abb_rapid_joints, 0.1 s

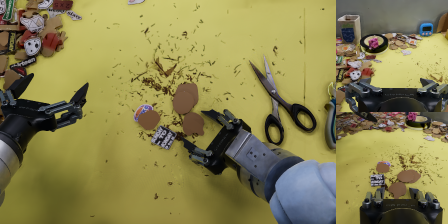R joints -74 65 5 97 -1 -15 -28, 353 -18 9, 45 65 -61, 82 -57 0, 54. L joints 89 -81 -30 -115 -5 30 6, 414 198 94, 79 -15 -59, -17 -98 1, 103. Camera 153 -195 871, 25 24 -94, 6 -97 -24
T_ROB_R: MoveAbsJ [-74.0,64.6,5.5,97.0,-1.1,-15.1,-27.5], vmax, fine, tool0;
T_ROB_R: g_MoveTo 54.0;
T_ROB_L: MoveAbsJ [88.7,-80.8,-30.1,-114.9,-5.2,30.2,6.3], vmax, fine, tool0;
T_ROB_L: g_MoveTo 103.4;

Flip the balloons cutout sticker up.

T_ROB_R: MoveAbsJ [-74.4,64.2,5.5,97.2,-1.3,-15.2,-27.4], vmax, fine, tool0;
T_ROB_R: g_MoveTo 27.4;
